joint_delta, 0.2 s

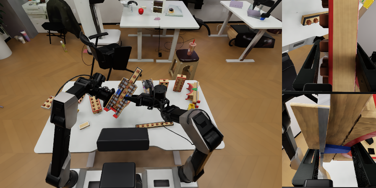R joints 32 103 -57 -38 41 33, 323 -5 272, 31 95 -6, 74 -28 -62, 40. L joints -20 131 -119 60 -52 -53, 360 50 168, -6 -79 -62, 44 -57 69, 43. Camera -86 -54 804, 62 -4 -78, -4 -100 1

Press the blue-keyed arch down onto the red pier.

R478515506520467488460 L486468499534509467457
